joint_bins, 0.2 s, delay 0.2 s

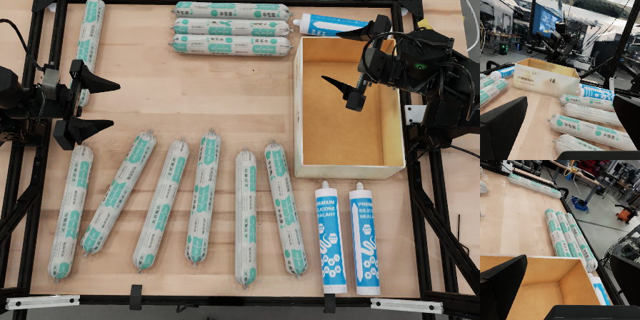R joints -20 32 19 -8 7 -24, 116 -215 184, 44 82 -36, 86 -28 43, 80. L joints 4 0 1 0 2 -14, 3 219 192, 1 -100 1, -97 -1 24, 80. Camera -295 -23 915, 25 -1 -97, 1 -100 1

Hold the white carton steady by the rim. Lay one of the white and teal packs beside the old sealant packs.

91 160 152 94 97 98 255 128 128 128 128 128 128 255
